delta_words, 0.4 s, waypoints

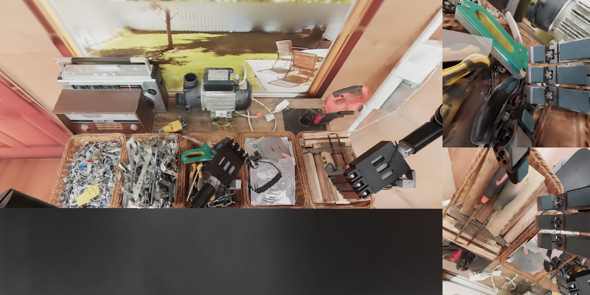R 452 695 231, 7 90 42, 100 -5 -6, 44, tips -113 -63 132, -110 -112 131, -86 -132 133, -63 -152 126. L 20 833 347, -39 87 30, 0 -33 94, 18, tips -111 74 124, -93 92 122, -70 111 123, -48 130 116. Base. Head 0 63. Camera 864, 1 89 45, 100 -1 0

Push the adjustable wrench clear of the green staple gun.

R right 0 tipaway 0 close 1t500499499i500500500m500500500r500500500 L left 6 down 1 near 1 tipleft 1 close 1t498500500i500499500m500500500r500499500 B500500500
